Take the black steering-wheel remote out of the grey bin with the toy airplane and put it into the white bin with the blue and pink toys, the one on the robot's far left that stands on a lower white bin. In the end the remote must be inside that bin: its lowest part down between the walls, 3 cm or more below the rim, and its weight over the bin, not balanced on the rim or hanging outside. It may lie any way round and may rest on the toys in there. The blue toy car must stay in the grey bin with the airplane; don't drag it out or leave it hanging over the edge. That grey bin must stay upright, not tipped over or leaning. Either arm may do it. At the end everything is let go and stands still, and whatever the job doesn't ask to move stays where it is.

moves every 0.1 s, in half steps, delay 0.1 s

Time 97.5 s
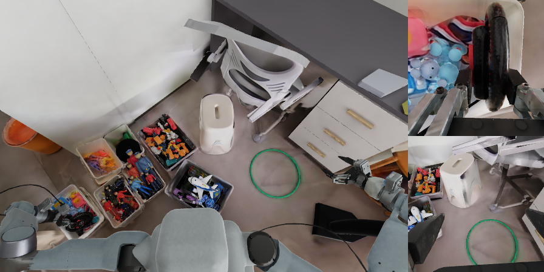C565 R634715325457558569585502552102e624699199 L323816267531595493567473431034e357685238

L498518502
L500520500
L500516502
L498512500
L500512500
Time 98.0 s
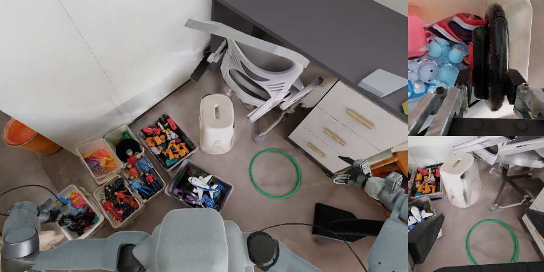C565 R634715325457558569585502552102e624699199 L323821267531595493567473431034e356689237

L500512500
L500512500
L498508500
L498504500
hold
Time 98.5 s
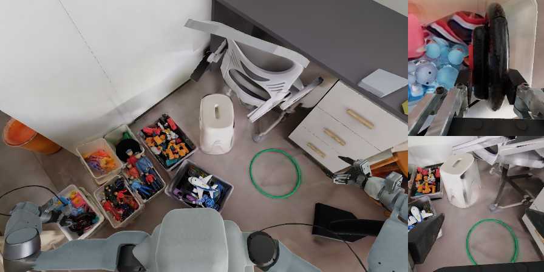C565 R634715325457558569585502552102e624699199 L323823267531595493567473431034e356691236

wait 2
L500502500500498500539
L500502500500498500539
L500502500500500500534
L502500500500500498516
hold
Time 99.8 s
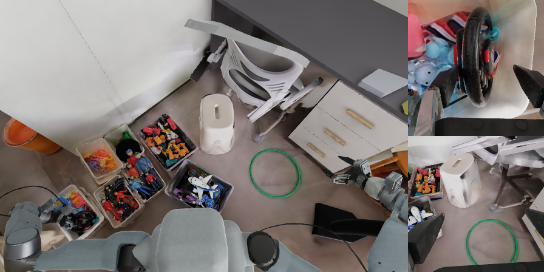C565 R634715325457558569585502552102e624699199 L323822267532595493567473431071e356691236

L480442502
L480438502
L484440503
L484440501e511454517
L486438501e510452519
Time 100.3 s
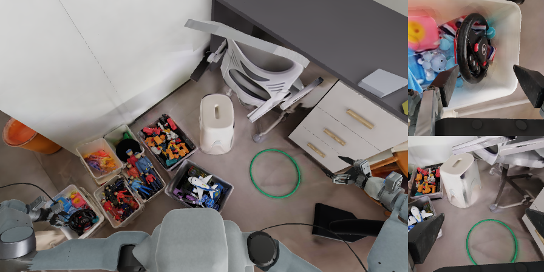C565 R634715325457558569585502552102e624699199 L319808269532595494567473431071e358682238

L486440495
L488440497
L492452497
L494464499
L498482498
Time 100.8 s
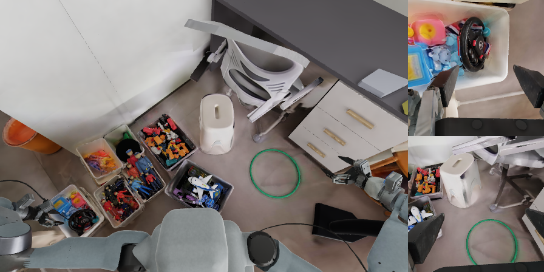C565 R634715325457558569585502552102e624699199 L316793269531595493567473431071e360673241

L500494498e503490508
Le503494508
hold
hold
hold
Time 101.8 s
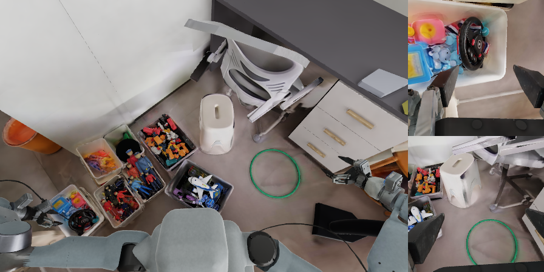C565 R634715325457558569585502552102e624699199 L316792268531595493567473431071e361672242

hold
hold
hold
hold
hold
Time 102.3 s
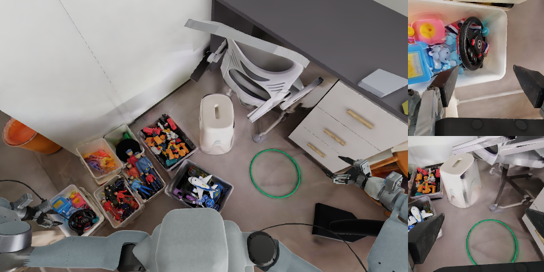C565 R634715325457558569585502552102e624699199 L316792268531595493567473431071e361672242

done
